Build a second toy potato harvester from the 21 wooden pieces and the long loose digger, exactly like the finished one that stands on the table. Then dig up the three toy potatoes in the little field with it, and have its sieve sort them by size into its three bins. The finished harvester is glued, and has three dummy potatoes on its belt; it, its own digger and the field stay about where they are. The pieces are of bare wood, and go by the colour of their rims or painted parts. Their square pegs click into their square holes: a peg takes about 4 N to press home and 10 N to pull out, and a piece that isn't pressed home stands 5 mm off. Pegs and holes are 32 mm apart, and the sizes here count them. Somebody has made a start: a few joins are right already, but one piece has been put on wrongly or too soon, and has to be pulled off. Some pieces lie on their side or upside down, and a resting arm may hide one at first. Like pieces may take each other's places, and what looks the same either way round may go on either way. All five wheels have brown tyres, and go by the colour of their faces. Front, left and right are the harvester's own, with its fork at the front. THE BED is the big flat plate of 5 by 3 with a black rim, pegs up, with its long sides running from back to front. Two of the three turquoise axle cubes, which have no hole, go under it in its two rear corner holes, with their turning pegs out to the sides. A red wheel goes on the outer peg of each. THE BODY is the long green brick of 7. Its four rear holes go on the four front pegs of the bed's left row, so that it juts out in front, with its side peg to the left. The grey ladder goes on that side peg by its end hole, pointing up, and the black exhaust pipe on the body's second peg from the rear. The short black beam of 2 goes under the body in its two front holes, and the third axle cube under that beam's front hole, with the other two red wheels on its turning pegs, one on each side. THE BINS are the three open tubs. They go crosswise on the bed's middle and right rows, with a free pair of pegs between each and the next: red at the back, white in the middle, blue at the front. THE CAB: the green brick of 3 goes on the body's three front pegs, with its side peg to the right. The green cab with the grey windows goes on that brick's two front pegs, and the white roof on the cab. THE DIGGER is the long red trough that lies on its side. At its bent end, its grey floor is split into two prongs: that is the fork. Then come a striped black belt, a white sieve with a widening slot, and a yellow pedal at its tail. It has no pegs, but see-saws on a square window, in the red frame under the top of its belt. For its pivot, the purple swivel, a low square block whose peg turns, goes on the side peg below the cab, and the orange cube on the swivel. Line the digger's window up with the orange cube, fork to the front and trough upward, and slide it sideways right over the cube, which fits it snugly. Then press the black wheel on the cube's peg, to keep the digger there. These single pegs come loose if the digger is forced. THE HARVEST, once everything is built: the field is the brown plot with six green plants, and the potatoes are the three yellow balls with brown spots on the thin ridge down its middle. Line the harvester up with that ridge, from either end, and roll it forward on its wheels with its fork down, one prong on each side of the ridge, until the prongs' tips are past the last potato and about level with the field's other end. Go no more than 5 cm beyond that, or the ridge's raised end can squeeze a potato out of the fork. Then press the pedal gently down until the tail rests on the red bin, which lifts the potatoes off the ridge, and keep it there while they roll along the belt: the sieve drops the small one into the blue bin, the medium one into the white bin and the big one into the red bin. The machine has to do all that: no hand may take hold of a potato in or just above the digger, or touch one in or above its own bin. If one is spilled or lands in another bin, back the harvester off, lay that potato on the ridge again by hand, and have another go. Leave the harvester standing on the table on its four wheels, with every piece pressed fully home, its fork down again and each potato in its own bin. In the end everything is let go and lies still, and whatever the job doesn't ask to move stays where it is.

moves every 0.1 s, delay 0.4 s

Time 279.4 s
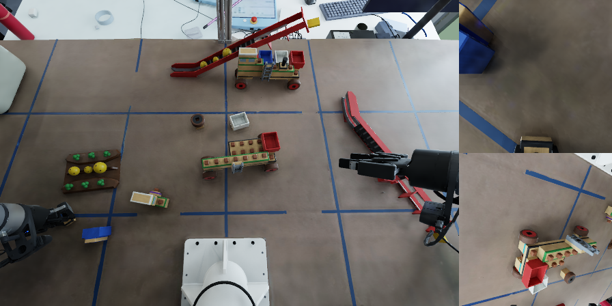C571 R570613284436569534423445467072 L365674251500600500418500442031

L502486501
L505472501
L519451505
L532434509
L549425514
L561421517
L572422520
L580425523
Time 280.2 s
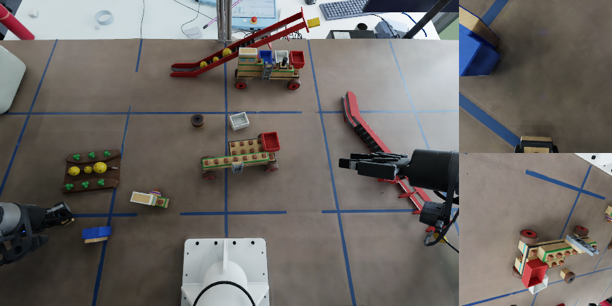C571 R570613284436569534423445467072 L367667252500600500418500442031

L577434522500515500490
L572443521500530500490
L563454518500543500490
L556463516500552500490
